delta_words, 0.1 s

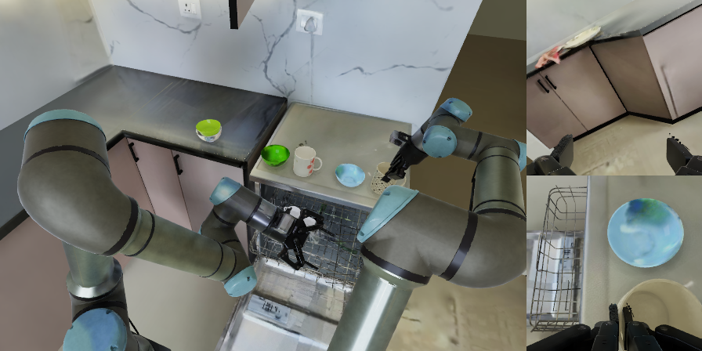R 425 728 756, -32 94 12, 36 0 93, 6. L 159 683 432, 85 45 -28, -48 43 -76, 88. Camera 199, 0 69 73, 100 0 0

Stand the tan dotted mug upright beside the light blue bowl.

R right 1 down 11 away 1 tipaway 0 close 6
